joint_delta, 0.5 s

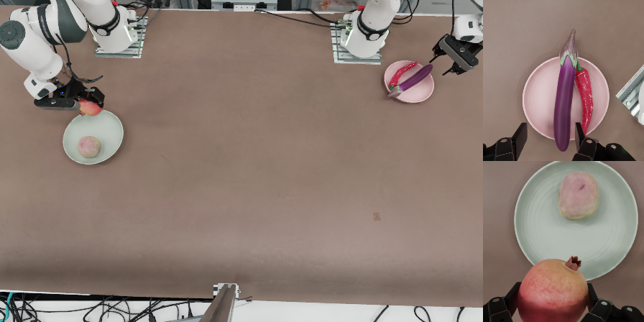R joints 36 -16 -37 -159 -12 145 11, 374 -509 130, -1 5 -100, -4 -100 -5, 78. L joints 21 -34 25 -167 19 128 76, 216 720 169, -8 -7 -99, -76 -64 11, 60. Camera 875 33 1034, -32 -1 -95, -2 100 0

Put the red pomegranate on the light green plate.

R537672471539633611384460 L500500500500500500500501
